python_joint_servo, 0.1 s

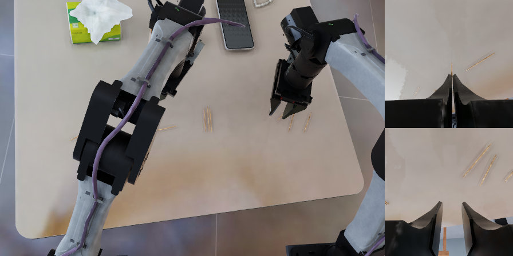R joints 14 119 95 -69 0 32, 342 -177 56, -4 -1 -100, -31 -95 3, 27. L joints -25 127 109 -70 0 9, 367 114 58, 2 -1 -100, -57 -82 -1, 1. Camera 0 203 859, 34 -19 -92, -7 -98 18
right.servo_j([0.242, 2.081, 1.662, -1.196, 0.004, 0.560])
right.gripper.move(0.027)
left.servo_j([-0.438, 2.221, 1.900, -1.222, -0.004, 0.162])
left.gripper.move(0.001)

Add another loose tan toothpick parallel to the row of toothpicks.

right.servo_j([0.153, 2.003, 1.588, -1.163, 0.004, 0.505])
right.gripper.move(0.028)
left.servo_j([-0.521, 2.300, 2.054, -1.335, 0.002, -0.103])
left.gripper.move(0.000)
